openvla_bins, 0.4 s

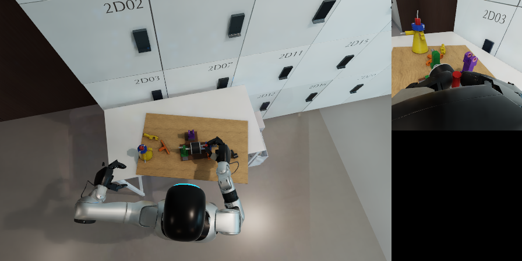R 53 72 1106, -86 -32 40, 43 -88 19, 10, tips -26 77 133, -25 93 125, -55 42 57. L -308 197 1040, 81 7 59, -15 -93 32, 65, tips 32 43 129, 36 121 129, 56 43 50. Camera 1181, 1 -36 -93

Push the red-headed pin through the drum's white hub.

128 128 128 127 128 128 0 128 128 128 128 128 128 128 128 128 128 128 128 128 128 128 189 128 128 128 128 128 128 128 128 128
